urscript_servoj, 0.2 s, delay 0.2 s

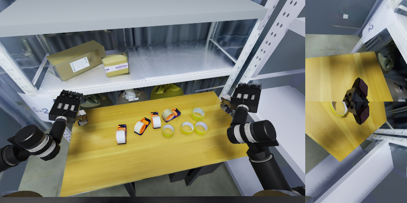R joints 124 -77 -114 -97 -47 67 34, 625 -480 310, 78 17 -61, 17 -98 -6, 117, tips -38 84 166, 69 210 227, 66 238 202, 64 257 170. L joints 30 53 161 110 14 -77 124, 599 421 247, 51 -49 -71, -60 -79 11, 122, tips -35 -91 164, 69 -223 214, 64 -250 188, 61 -267 155. Torso joints 25. Base. Camera 113 -3 932, 66 -1 -75, -1 -100 1
servoj([2.1562, -1.3410, -1.9838, -1.6915, -0.8197, 1.1639, 0.5859]) # right
rq_move(0) # right
set_thumb([-0.038, 0.084, 0.166]) # right
set_index([0.069, 0.210, 0.227]) # right
set_middle([0.066, 0.238, 0.202]) # right
set_ring([0.064, 0.257, 0.170]) # right
servoj([0.5312, 0.9209, 2.8060, 1.9227, 0.2514, -1.3502, 2.1565]) # left
rq_move(0) # left
set_thumb([-0.035, -0.091, 0.164]) # left
set_index([0.069, -0.223, 0.214]) # left
set_middle([0.064, -0.250, 0.188]) # left
set_ring([0.061, -0.267, 0.155]) # left
set_torso([0.025])
set_base([0.000, 0.000, 0.0000])

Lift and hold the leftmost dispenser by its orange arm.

set_thumb([-0.037, 0.084, 0.167]) # right
servoj([0.6012, 0.8729, 2.7742, 1.9714, 0.2108, -1.1557, 2.1664]) # left
set_thumb([-0.034, -0.091, 0.164]) # left
